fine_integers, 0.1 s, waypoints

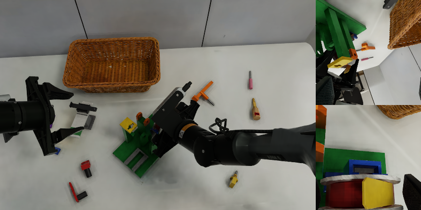R 315 -28 77, 66 36 -66, 67 -67 31, 75. L 291 185 194, 40 -62 -67, 92 25 31, 76. Camera -1 15 684, 52 -4 -85, -9 -100 0
31461,-2775,7708,-25378,-12618,-12815,7545,29137,18550,19435,15289,17558,-2921,7597

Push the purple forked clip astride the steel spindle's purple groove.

31250,-2925,7702,-25374,-12762,-12784,7545,29188,18548,19436,15296,17549,-2922,7407
